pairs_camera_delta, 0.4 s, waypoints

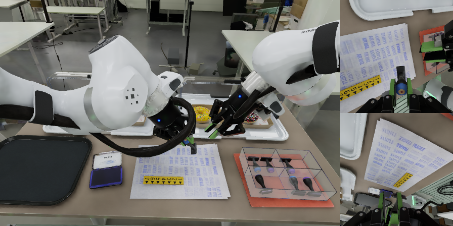R 130 61 609, -57 68 46, 38 71 -59, 23. L 50 80 573, 51 61 60, 86 -32 -40, 23. Camera 573, 3 -78 -63

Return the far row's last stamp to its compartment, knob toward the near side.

R: position x=+1 y=-29 z=-28 rotation rx=-9.8 ry=+7.7 rz=+11.7 grip=+1 | L: position x=+28 y=-41 z=+5 rotation rx=+2.1 ry=+9.8 rz=-8.4 grip=-23
